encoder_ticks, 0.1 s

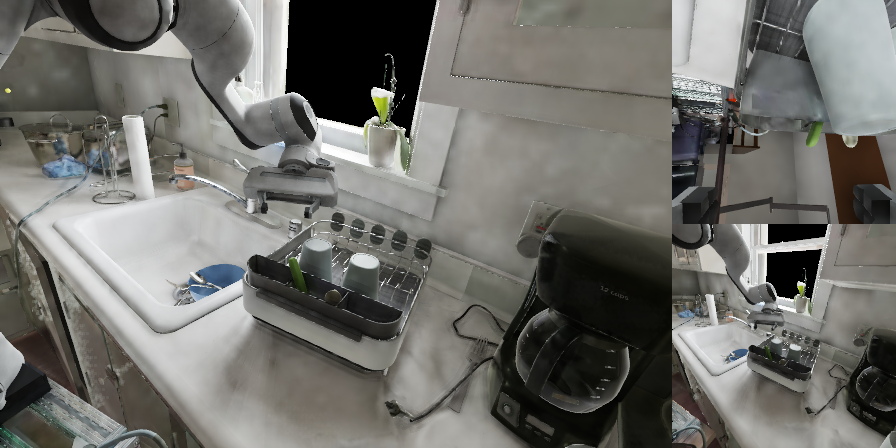R joints -39 36 24 -95 -46 66 23, 422 -292 227, -86 -31 -39, 33 -94 3, 77. Camera -109 -597 496, 85 31 -43, 39 -91 12
1605,2462,2323,970,1524,2798,2310,77

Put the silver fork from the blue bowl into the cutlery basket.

1585,2410,2344,940,1725,2847,2445,77
